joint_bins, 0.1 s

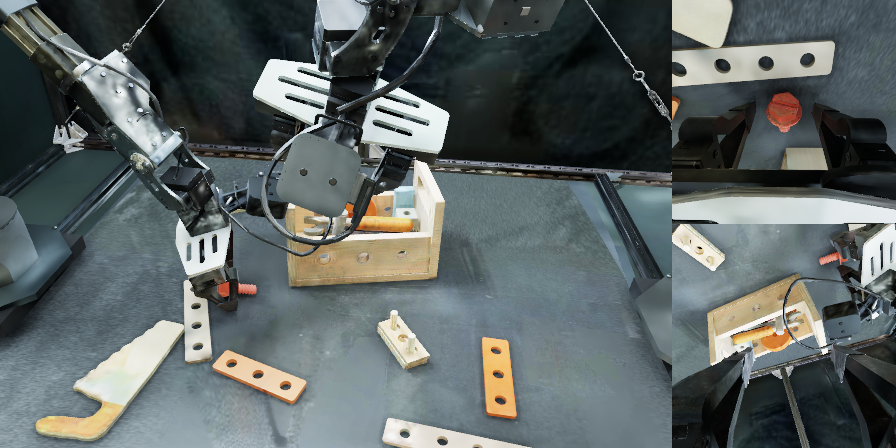R joints 20 17 -16 -26 87 -63, -52 -9 235, 40 19 -90, 8 97 24, 60. L joints -3 6 44 22 29 -39, 27 144 18, 16 -23 -96, 94 33 8, 56. Camera -495 -67 480, 83 11 -55, 13 -99 0

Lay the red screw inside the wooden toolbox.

128 128 128 128 128 128 254 128 128 128 128 128 128 216
